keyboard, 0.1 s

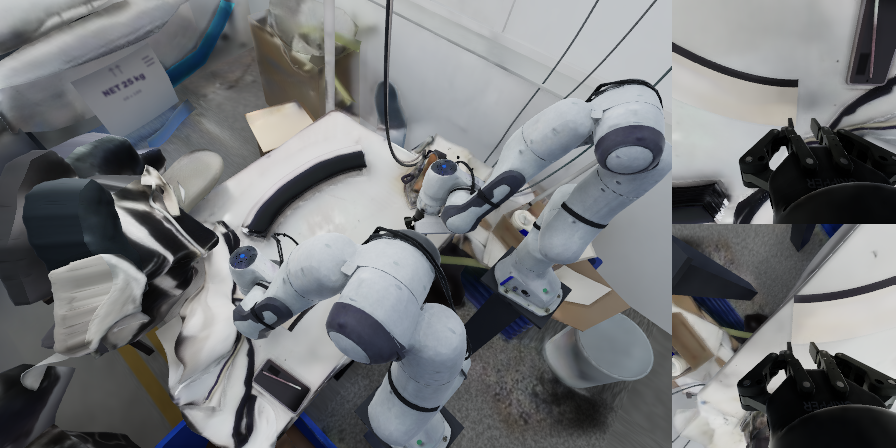R 296 1073 683, 0 100 -1, -100 0 -3, 35. L -210 1073 392, 3 100 -2, -54 0 -84, 35. Camera 1139, 0 83 56, 100 0 0

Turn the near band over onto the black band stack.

R> x1 L> f2 w1 x1
